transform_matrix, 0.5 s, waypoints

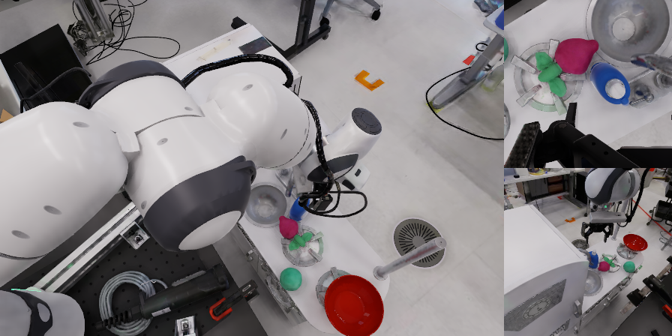R 649 38 177, -17 10 -98, 43 90 1, 88. Camera 308 -209 1034, 25 41 -88, 85 -52 0
matrix: -0.885 0.435 -0.169 0.649 0.424 0.901 0.096 0.038 0.194 0.013 -0.981 0.177; gripper: 0.088

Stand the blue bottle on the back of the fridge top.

matrix: -0.875 0.458 -0.156 0.655 0.451 0.889 0.081 0.029 0.176 0.000 -0.984 0.160
